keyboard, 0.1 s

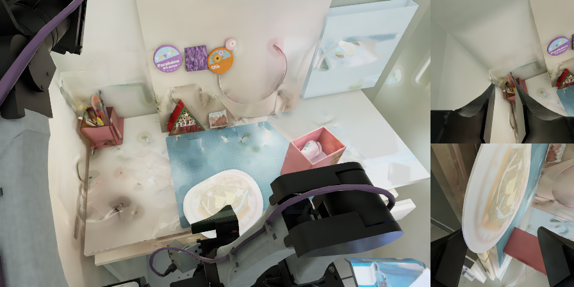R 26 670 276, -14 48 87, -9 -88 47, 86. L -227 218 417, -7 16 98, 91 41 0, 26. Camera 702, -1 79 62, 100 1 0

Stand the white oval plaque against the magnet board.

R> r2 i1 x20
